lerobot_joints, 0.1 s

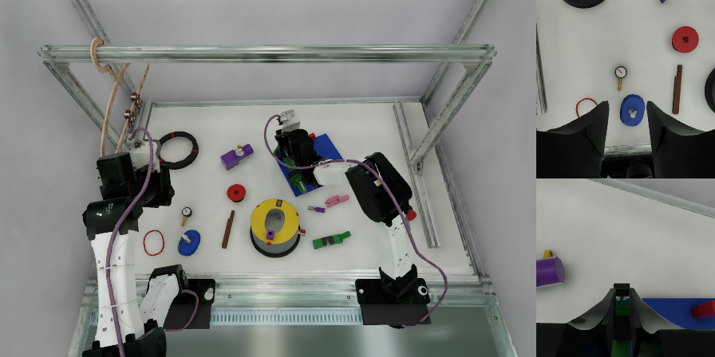R joints 35 121 71 35 12 2, 499 -3 108, 89 37 -27, 38 -92 0, 15. L joints 10 47 65 -60 12 9, 220 311 267, 73 -7 -68, -9 -100 1, 38. Camera -167 16 969, 51 3 -86, -1 -100 -4
{"right_j1.pos": 34.6, "right_j2.pos": 121.1, "right_j3.pos": 70.6, "right_j4.pos": 34.9, "right_j5.pos": 12.1, "right_j6.pos": 2.5, "right_grip.pos": 17, "left_j1.pos": 9.9, "left_j2.pos": 47.3, "left_j3.pos": 65.2, "left_j4.pos": -60.4, "left_j5.pos": 11.7, "left_j6.pos": 8.7, "left_grip.pos": 43}

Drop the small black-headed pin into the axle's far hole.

{"right_j1.pos": 34.6, "right_j2.pos": 121.4, "right_j3.pos": 70.8, "right_j4.pos": 34.6, "right_j5.pos": 12.0, "right_j6.pos": 2.8, "right_grip.pos": 0, "left_j1.pos": 9.9, "left_j2.pos": 47.3, "left_j3.pos": 65.2, "left_j4.pos": -60.4, "left_j5.pos": 11.7, "left_j6.pos": 8.7, "left_grip.pos": 44}
